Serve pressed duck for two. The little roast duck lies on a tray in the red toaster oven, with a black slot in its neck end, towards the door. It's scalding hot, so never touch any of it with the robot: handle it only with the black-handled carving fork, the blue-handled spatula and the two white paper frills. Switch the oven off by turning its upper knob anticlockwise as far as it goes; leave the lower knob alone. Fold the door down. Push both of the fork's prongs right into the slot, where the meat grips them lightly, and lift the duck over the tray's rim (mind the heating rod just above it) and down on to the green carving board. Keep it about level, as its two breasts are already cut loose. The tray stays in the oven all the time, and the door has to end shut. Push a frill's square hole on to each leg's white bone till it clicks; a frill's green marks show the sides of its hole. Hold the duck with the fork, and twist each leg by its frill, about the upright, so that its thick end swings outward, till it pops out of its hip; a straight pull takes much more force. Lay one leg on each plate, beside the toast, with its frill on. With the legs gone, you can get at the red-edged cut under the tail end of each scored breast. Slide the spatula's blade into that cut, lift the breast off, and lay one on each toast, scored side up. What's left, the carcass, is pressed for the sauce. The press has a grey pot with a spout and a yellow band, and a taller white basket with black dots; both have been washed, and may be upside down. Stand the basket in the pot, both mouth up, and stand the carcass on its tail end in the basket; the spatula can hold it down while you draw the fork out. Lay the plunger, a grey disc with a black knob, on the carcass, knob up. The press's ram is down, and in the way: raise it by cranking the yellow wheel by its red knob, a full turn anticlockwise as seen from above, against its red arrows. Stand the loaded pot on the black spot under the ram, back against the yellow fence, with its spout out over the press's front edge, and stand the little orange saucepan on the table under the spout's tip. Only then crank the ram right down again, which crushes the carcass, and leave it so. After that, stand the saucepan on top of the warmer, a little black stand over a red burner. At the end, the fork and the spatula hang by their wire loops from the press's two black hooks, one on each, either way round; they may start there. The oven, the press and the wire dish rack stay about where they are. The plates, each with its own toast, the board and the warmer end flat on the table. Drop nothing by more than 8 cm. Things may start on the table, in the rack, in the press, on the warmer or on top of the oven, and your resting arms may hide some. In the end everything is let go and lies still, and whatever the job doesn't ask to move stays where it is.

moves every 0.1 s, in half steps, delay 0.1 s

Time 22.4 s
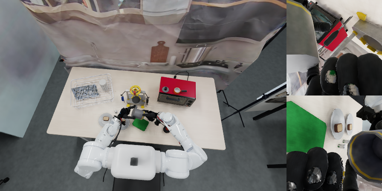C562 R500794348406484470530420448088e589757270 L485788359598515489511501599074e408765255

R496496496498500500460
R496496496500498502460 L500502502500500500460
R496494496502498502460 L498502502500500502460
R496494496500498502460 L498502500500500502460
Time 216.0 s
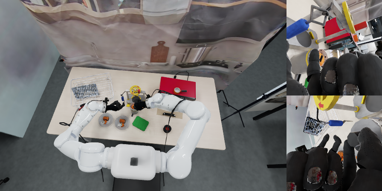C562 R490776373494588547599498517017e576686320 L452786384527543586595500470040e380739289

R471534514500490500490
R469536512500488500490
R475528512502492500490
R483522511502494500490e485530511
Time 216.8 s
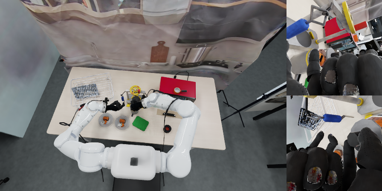C562 R482786376490588546597498526017e568695326 L452786384527543586595500470040e380739289

R500516504
R500516504
R500516504
R500510502
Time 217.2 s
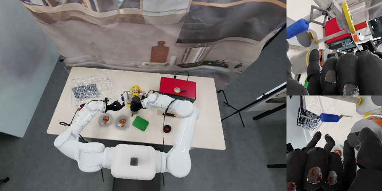C562 R481789376490588546597498526017e567698326 L452786384527543586595500470040e380739289

R502504504
R502500504
hold
hold
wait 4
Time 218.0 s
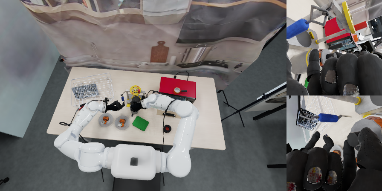C562 R482790376490588546597498526017e566698326 L452786384527543586595500470041e380739289

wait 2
R502506500498498502490
R502512500
R502514500498498502490
R500512498
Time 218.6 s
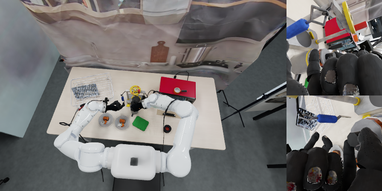C562 R482791377488588546596499527017e566699326 L452786384527543586595500470041e380739289

R500512498
R498514498
R498514498
R500512498
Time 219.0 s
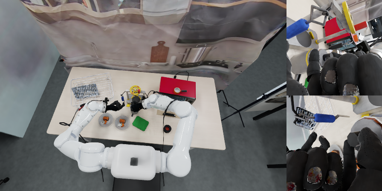C562 R482794377488588546596499527017e566701327 L452786384527543586595500470041e380739289

R500512498
R500512498
R500512498
R500500500
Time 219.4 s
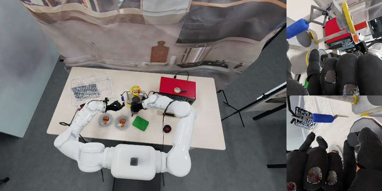C562 R482795377487588546596500527017e565703327 L452786384527543586595500470041e380739289

R500500500500500500490
R500500498
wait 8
R500498500500500500514 L503494488491496487500
R500498500500500500508 L504488476482494475500
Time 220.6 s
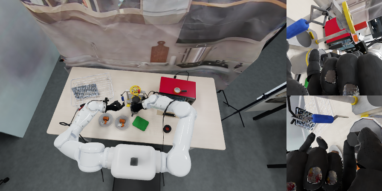C562 R482795377487588546596500527017e565703327 L452786384527543586595500470041e380739289

R502496500500500500510 L504488468478494472507
R502492502500500500505 L504488470478494470507
R502468496500500500508 L504490470478494470508
R501446488500500500506 L502490470478494470506
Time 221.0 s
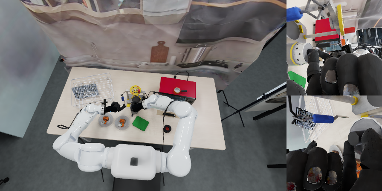C562 R482794377487588546596500527026e566701326 L454782378534550580594472478047e379740284

R517446485505496488506 L502488468478494470507
R533460484510492475500 L504488470478494470505
R543480485514488469507 L504488470478494472507
R547494485513488465505 L504488470478494470506
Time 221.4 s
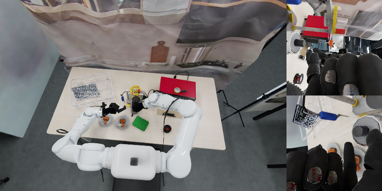C562 R487785374496587550594487530033e569691325 L454779372542554573585449489055e378741280

R549502484513488463509 L502488470478494470508
R545504485513488465507 L502488472478494470505
R547508485513488465509e489466493 L504486472478494470506
R547510485513488463507e487470493 L504486472478494470505
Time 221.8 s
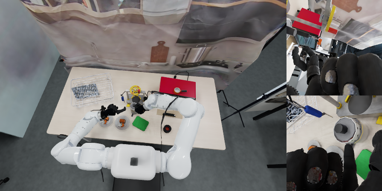C562 R497786371513580558585460535044e566681323 L454776367550555567572430503065e378741275

R547512485513488465509 L502486472476494470507
R545514485513488465507 L500486474476494472505
R549520484513488463509 L500484476476496472507
R547522485513488463507 L498484476474496472505
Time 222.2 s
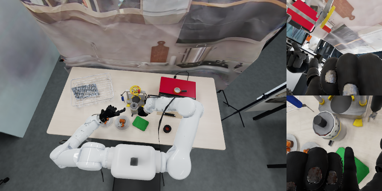C562 R507789368527568568568437536055e562676322 L454773362559554560554418519073e377741269

R549526482513488463509 L496484478474494472506
R549526482513488465507 L496484478474494474505
R549530482513488465508 L497486480474494474507
R549534482513488463505 L497486482474494474505
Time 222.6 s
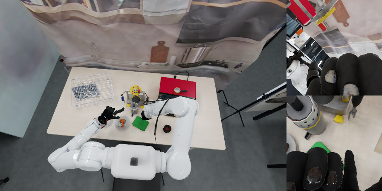C562 R517794366537552577546418533066e554674323 L453769358568551553536414538081e376740264

R547538481511488463500 L497490484474492474506
R549542480511488463500 L497492486472492474500
R547548483511490465500 L499496488472492474500
R545554483512490467500 L501496488472492476500
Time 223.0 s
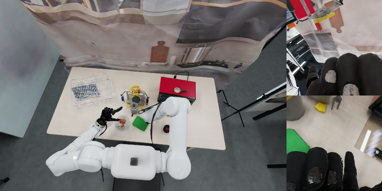C562 R527801363542533585520406527069e545679326 L452767355574547547516419556087e376739259

R530558498507494479500 L503502492472490476500
R515558511501498492500 L506504494472488476500
R505532514 L508512497472486476500
R500510506 L510516499472486478500
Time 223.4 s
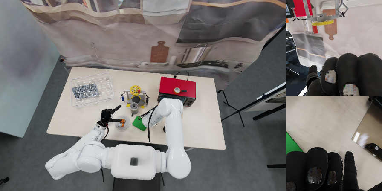C562 R532811362542525587508403524069e540688329 L452768354578544544500429571088e376739256

R498500506 L514524503472484478500
R498500506 L519532507472482480500
R498500506 L523542510472480480500
R500500504 L525546512473480482500
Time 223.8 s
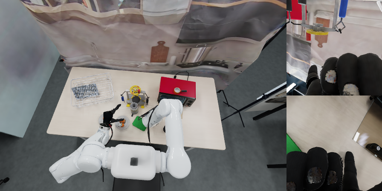C562 R532812362542525587507403524069e539690329 L455774356579541546479449583088e382745251

R500500504 L529554518473478484500
R500500504 L532560520473476486500
L521538513483486491500
R500500504 L521538513485488491500
